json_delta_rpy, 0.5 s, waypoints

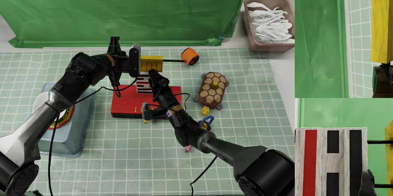R 398 -29 224, 88 47 -2, 2 1 100, 42. L 436 58 273, 65 -30 -70, -73 2 -68, 6. Camera 6 -30 848, 45 2 -89, 2 -100 -2

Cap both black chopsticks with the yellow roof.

{"right": {"position": {"x": -0.1, "y": 0.1, "z": 0.0}, "grip": 0.43}, "left": {"position": {"x": 3.1, "y": 0.8, "z": -16.5}, "rotation": {"roll": -0.4, "pitch": 0.1, "yaw": -0.2}, "grip": 0.00}}
